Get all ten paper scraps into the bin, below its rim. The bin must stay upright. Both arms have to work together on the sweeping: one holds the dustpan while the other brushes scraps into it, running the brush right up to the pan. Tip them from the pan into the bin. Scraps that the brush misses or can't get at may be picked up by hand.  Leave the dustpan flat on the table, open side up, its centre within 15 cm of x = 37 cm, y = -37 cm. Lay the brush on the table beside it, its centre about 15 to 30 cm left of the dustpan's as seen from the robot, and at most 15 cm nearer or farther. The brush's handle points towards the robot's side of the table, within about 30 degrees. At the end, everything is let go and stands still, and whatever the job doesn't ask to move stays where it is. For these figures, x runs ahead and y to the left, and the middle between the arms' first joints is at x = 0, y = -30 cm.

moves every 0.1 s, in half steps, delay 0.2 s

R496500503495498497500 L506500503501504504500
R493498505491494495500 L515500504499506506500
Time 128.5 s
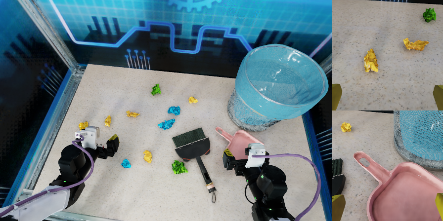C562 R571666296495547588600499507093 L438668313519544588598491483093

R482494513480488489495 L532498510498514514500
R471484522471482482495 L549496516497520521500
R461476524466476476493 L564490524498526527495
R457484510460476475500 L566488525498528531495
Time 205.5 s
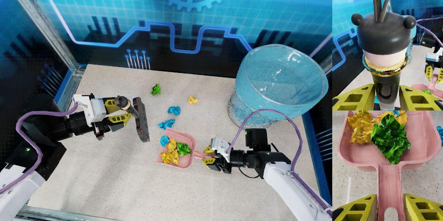C562 R534665288417553516526511596024 L477603306592513537535515407023

R522402539523516519490 L513532539501502510490
R522396543524514515490 L519534534499504508490
R525388547524514513490 L525532535499506506490
R532370554528518512490 L530534542497508505490
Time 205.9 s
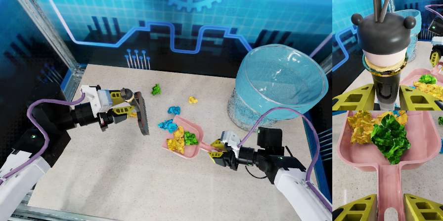C562 R539656293417547529539513591024 L478605313591517537534517408023

R536358554528520510490 L538540541494510503490
R535356550525520509490 L543540536492510501490
R535362548523518507490 L547538534492512497490
R534368542517522506490 L549530536491510493490
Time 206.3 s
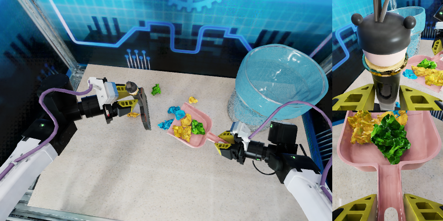C562 R544645299419543539548512587024 L481608320591519536533515407023

R535372534512524502490 L550526538490508489490
R534376530512526500490 L551520535490506487490
R538372529512530496490 L554514539490504485490
R542374529510534497490 L556510543492502483490
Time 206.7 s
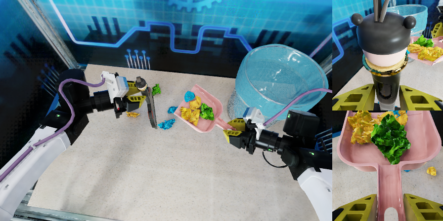C562 R548631305422541547555511583024 L486612326592519533532508406023

R540380527509536495490 L554508543492500483490
R546384526507540493490 L555510547494494485490
R554384527507546491490 L558512553496490486490
R550396523509542493490 L551510548498490488490
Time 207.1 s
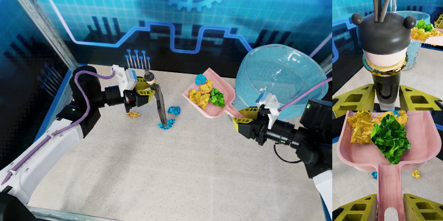C562 R553618309430543557566511574024 L493613331594515531531500405023

R558402526509546491490 L553516551501490492490
R569406531505552491490 L556522555501488494490
R582406539505558489490 L560528558504486497490
R589418546505560489490 L564538556504484501490
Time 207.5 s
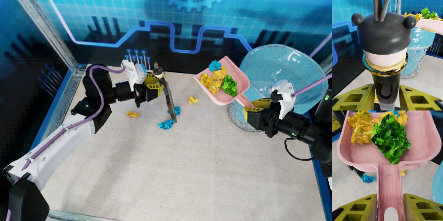C562 R559609312443548567579511560024 L500614337594511534534496406023

R594456554497562490490 L561544550505484503490
R594482556491564493490 L557546549506484503490
R592494556489564493490 L553548547504484501490
R586490553491562493490 L548548544504484501490
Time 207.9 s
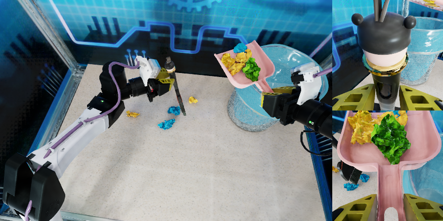C562 R568599316461551576591507542024 L507616343592511538538497408023

R566480541499548494490 L535540536504488499490
R557480537503544495490 L532532528504488497490
R549482532503540495490 L528522526505490493490
R543478536505536495490 L530518524505490493490
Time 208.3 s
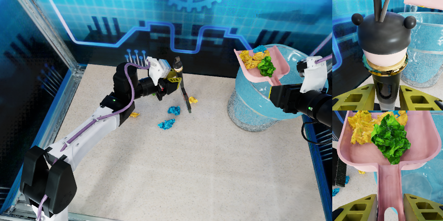C562 R580604322484563576599509514024 L513621348589512544544498410023

R535476538507532495490 L531520520505492493490
R524472531511524494490 L526518515505494495490
R522470527513520494490 L524518515505496493490
R522468527513520494490 L522516515505496493490
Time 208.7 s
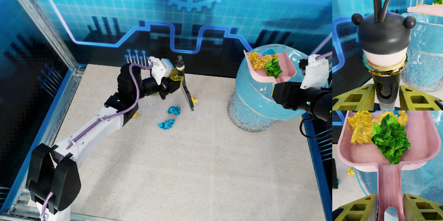C562 R584607324495569573600508499024 L515622351588511547548497412023

R523466533515520494490 L524518515505496493490
R523470535513522494490 L526518515503494494490
R521472534513520494490 L526518513503496494490
R518468530515518494490 L524516511505496495490
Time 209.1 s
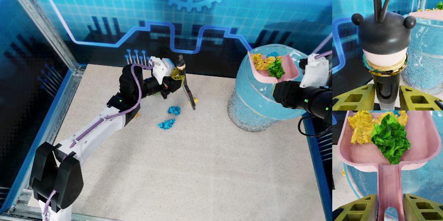C562 R586608325500571571599507492024 L516623352587510548549496413023

R516466526517514494490 L521516509505496495490
R513466524517512494490 L517518510505498495490
R513466524517510494490 L519518507505498495490
R513466524517510494490 L519520507
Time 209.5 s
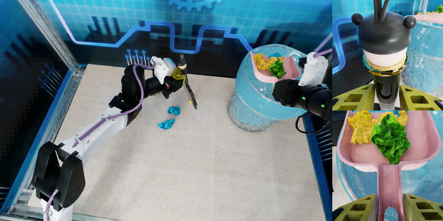C562 R587609326503572570599507488024 L517623352586509549550495414023

R513466524517510494490 L519518505
R511466525518508496490 L515516504
R509466523516504496490 L508508503
R505470524516502498490 L500496502
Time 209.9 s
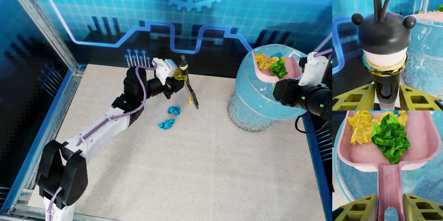C562 R588609326506572570599506485024 L519625353586507550550495414023

R501474520514500498490 L498492502
R498484514510498499490 L498496500
R497492508
R499496504
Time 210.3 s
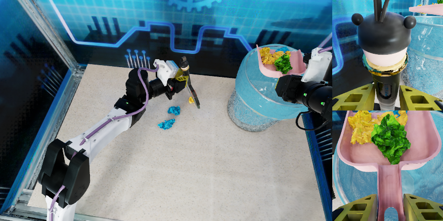C562 R589606328509568573598505483024 L520625353586506550550496414023

hold
R498504498
R497504496
R497504496
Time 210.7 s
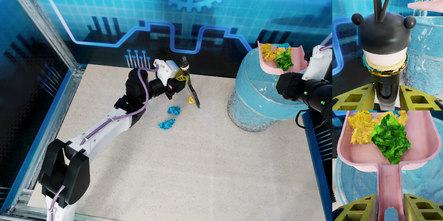C562 R589605330509566575599505484024 L520625353586505550551496414023

R497504496
R497504496
R497504496
R499504496
hold
R500496498
R500494498
R500494498
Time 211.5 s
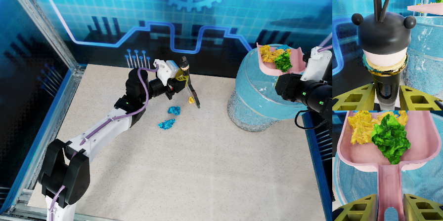C562 R589606329509567574599505484024 L520625353586505550551496414023

R500494498
R500494498502514516490
R500494498504526532490
R500494498508548557490
R500494498511566577490
R500494498513582595490
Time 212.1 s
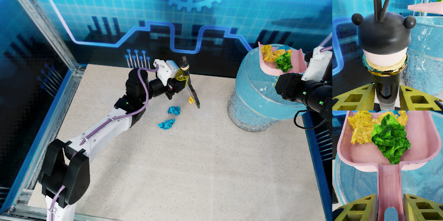C562 R589606329509567574598508480024 L520625353586505550551496414023

R500494498515590607490
R500494498515596613490
R500494498516598617490
R500494498516598615490
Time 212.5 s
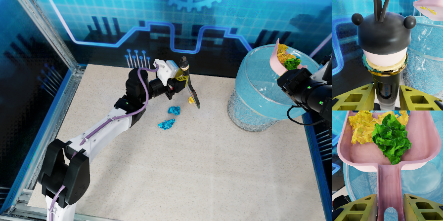C562 R589606329509566574570549448024 L520625353586506550551496414023

R502494498516598615490
R502494498514590605490
R502494498513582595490
R502494498510566575490
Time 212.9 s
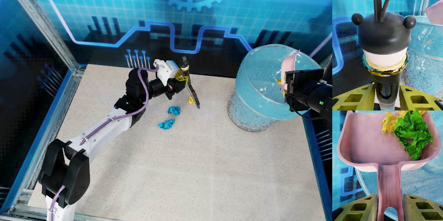C562 R588606330509566575507574434024 L520625353586506550551496414023

R501496496508552559490
R501496496505534538490
R501496496503520524490
R501498496502512512490
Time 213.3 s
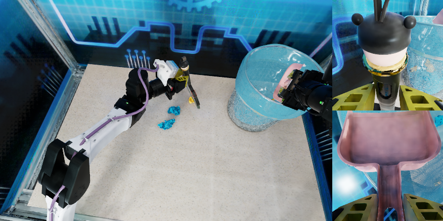C562 R588606330509566575462572442024 L520625353586506550551496414023

R501498496501508508490
R501498494501506506490
R501500494499504504490
R501498494
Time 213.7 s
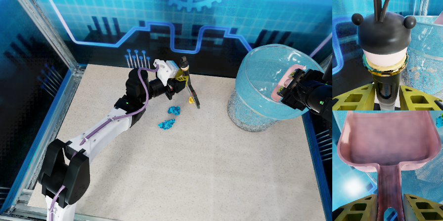C562 R588605330509565575455570445024 L520625353586506550551496414023

R501496494
R501496494
R501496494
R501496494
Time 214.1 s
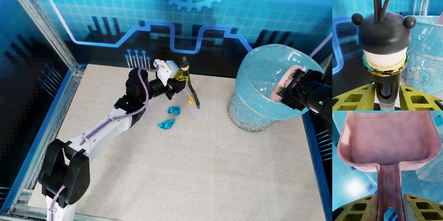C562 R588606330509565575453569445024 L520625353586506550551496414023

R501496494
R499496494
R499496494497480476490
R499496494494462454490
R499494496491434422490
R499494496488414401490
R500496498486402385490
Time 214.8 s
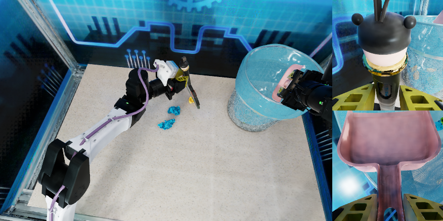C562 R588606330509566575466573440024 L520626353586506550551496414023

R500496498485396377490
R500494498485392373490
R502494498484390371490
R473482496493418404490 L495488507
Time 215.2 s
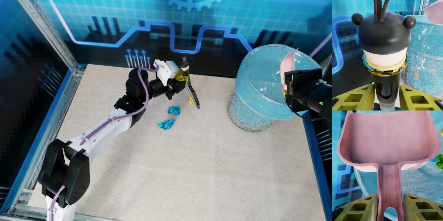C562 R589606329509566574532569435024 L520626353586506550551496414023

R446474491500446437490 L492478513502496500490
R444474491503468465490 L494476513
R440474488505482479490 L490464517506494497490
R448482489504492485490 L487452522509494495490
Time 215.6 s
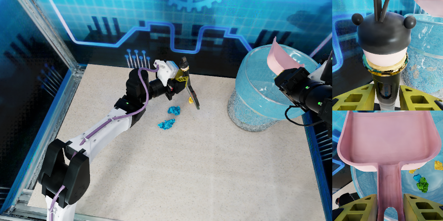C562 R584603329506565576578544456024 L520626353586507550551495414023

R446490489504496487490 L481444527511492494490
R438490488505496489490 L478440531511490494490
R439488484507498491490 L474444532509490495490
R442482486509502493490 L472446534509488495490
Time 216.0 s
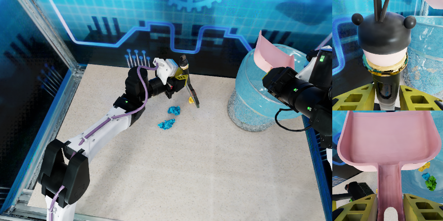C562 R572598326503562578584541465024 L519624354586506551551496414023

R439482484511502494490 L470448534509488495490
R433482485512502496490 L467446537509486495490
R459490494510504497490 L474454530507490495490
R457492496510504497490 L474454530508488497490
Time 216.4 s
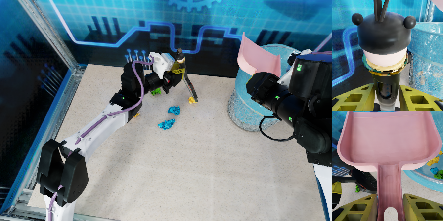C562 R560595320500561579587540470024 L516619358584504554554497416023

R453498492510506497490 L472454532508488497490
R449500493510504497490 L472456532507488495490
R436504489510502499490 L470454534509488495490
R440508488510504499490 L469460537509488495490
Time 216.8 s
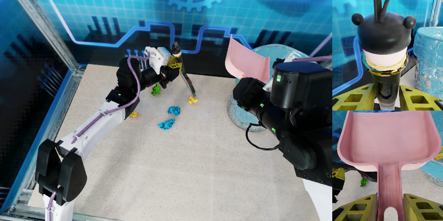C562 R550595316498560580588539473024 L513615361582502557557498418023

R442514488508504499490 L470462534507488495490
R438524490506504497490 L474468534507488495490
R440532492506504497490 L478478533504488497490
R445536493503506495490 L480484533504488497490
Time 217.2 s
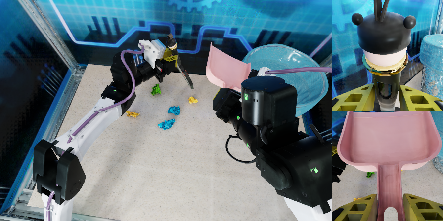C562 R538597311495560580589539477024 L509609363580498560560500420023

R447544493501506496490 L484488532504490497490
R449548495503508495490 L486496534502490498490
R451558497501508494490 L488502534502490498490
R455564496501508492490 L494512533500492498490
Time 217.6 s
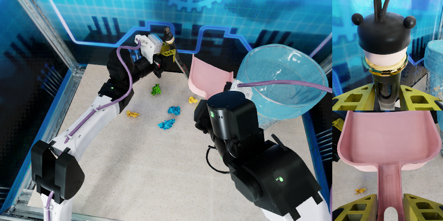C562 R527603307493563578591537478024 L507604365579495562562502421023

R457562498501510492490 L497524535498492498490
R457572498501512490490 L499530534496492499490
R470558504503512492490 L498528533496492499490
R470572504501512490490 L502526530496494499490
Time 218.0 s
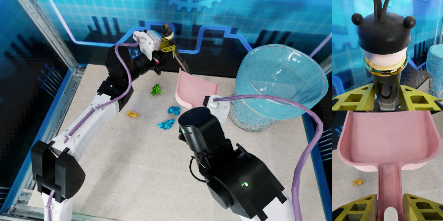C562 R519612303494565575592533478024 L507602366578493563563503422023

R470584502500512486490 L504524528496496499490
R461598497500512484490 L508528527
R466590503500510484490 L507530525
R470592502500510484490 L511536523
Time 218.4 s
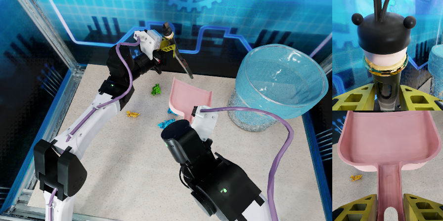C562 R514619299497566575592530477024 L507602367577493563563502423023

R471592498502512484490 L513540522494498499490
R466602490504510483490 L515540522494498499490
R471590494504510483490 L513536522
R475592491504510483490 L519540520
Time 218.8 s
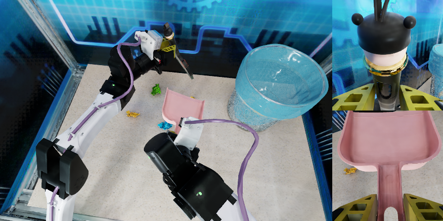C562 R508629296500568574594526476024 L508604368577493563563501423023

R474590489506510483490 L526542515496500499490
R471600482506508483490 L534544514
R476590485504506483490 L532540512
R480590485504506483490 L536538509498502498490
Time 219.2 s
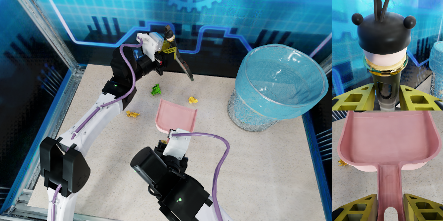C562 R503639292503568573595522476024 L509607369577495563563499423023

R477588483506506483490 L538538509
R477592477506506483490 L538538509498502498490
R474600471504502481490 L543544506
R478602469504502481490 L547548504498502498490
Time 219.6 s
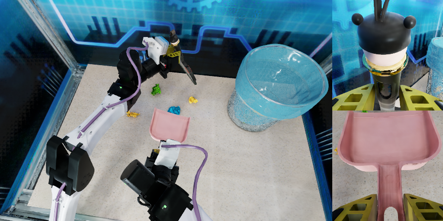C562 R497648287504568573596519478024 L513612369579497562562498421023

R482598468504502481490 L547550504498502498490
R481598466504502481490 L549548501500502498490
R485596466504502481490 L547546502500502498490
R489592467504502481490 L544540500
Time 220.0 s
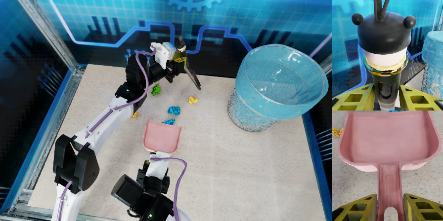C562 R491659281504569573597515481024 L518618367580500560560496420023

R501578478504502483490 L535528503504500497490
R508570483502502484490 L531526504
R510566486500504486490 L527524506503500495490
R508568485500502484490 L525526507505500495490
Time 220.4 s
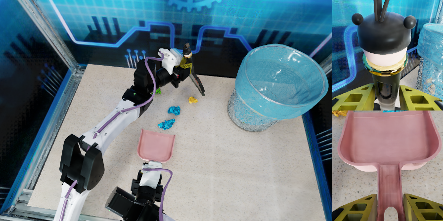C562 R486667275504570572598512484024 L524623366581502558558494419023

R510566485498502484490 L523524507505500495490
R513560488496502484490 L519526505506498497490
R517554492494502487490 L517526506505498495490
R517554494492502487490 L515530506505498495490
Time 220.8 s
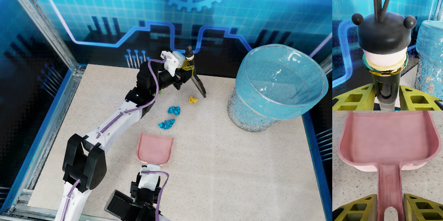C562 R485671274504570571598511484024 L525626365582503557557494418023

R517556494490502487490 L513538506
R517556494490502485490 L513546506
R517554494492502485490 L513554506
R518550496492502485490 L513558508
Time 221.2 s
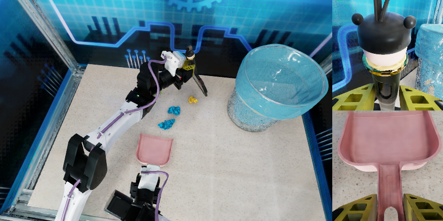C562 R485672273503572570598512484024 L526624365582500557557495418023

R518544498494502485490 L513554506
R520542497496502484490 L511550507
R520540499496502484490 L511546507
R520534499496502486490 L511542507
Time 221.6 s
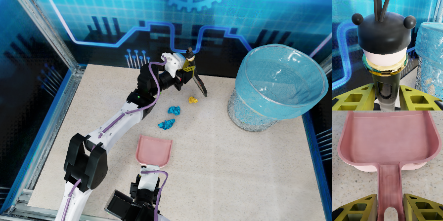C562 R484673273502573568598511484024 L526626365582500557557495418023

R516520500499502490490 L511540507
R512508500499502494490 L511540507
R512508500 L511538507
R510506501 L506526503
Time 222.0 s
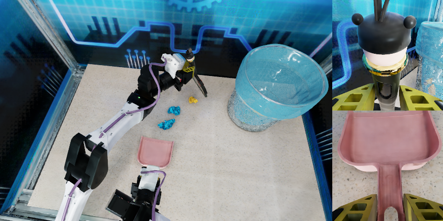C562 R485677272505574567598507484024 L526627365582499557557495418023

R508506499 L502504502
R506504497 L498486500
R504504497 L498484500
L498488500
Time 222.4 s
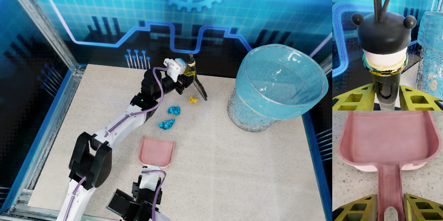C562 R486678273507574567598506483024 L527634366581501558558494419023

L498490500
L498490500
L498490500
L498490500
L500492500
L500492500
R502502500 L498502500
R506500499500498500490 L498514500
R506500499 L498538498500498500490
R508500501 L496564499
R504498499 L484576498498490502490
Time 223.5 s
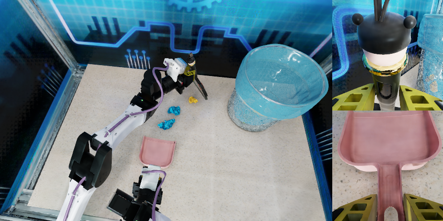C562 R487678273508574567598505483024 L527633366581499558558495419023

R504498499 L474574500499482504490
R502496500 L458558492493470511490
R502496500 L447526483494462515490
R502496498 L440516472485454522490
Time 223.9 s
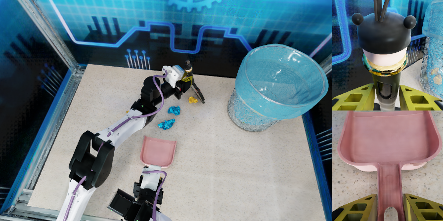C562 R487679273509573568598504483024 L525642365579500562562494422023

R500494498 L435512467479450527490
R497494496 L432514463476448530490
R498494498 L432520457472448532490
R497494496 L429526453470448532490
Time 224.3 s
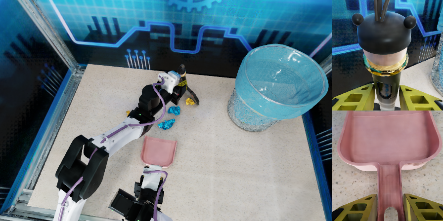C562 R488679273509573568598504483024 L518642360565508576576494436023

R495494497 L426528449468448533490
R495496497 L424532446466446531490
R496496499 L421536440463446527490
R496496499 L420540434461446525490
